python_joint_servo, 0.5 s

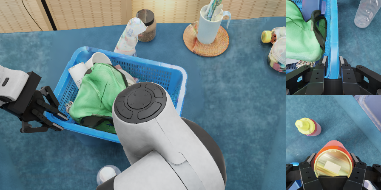R joints 10 -8 28 -148 3 132 118, 322 -11 150, -10 -11 -99, -78 62 1, 58. L joints -6 16 20 -129 -42 117 102, 469 247 111, -15 -57 -81, -97 26 -1, 19. Camera 206 21 784, 46 0 -89, 1 -100 0
right.servo_j([0.168, -0.133, 0.491, -2.575, 0.047, 2.308, 2.068])
right.gripper.move(0.058)
left.servo_j([-0.109, 0.283, 0.346, -2.249, -0.736, 2.041, 1.787])
left.gripper.move(0.019)

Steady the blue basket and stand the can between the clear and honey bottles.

right.servo_j([0.168, -0.040, 0.500, -2.576, -0.025, 2.407, 2.136])
right.gripper.move(0.018)
left.gripper.move(0.000)
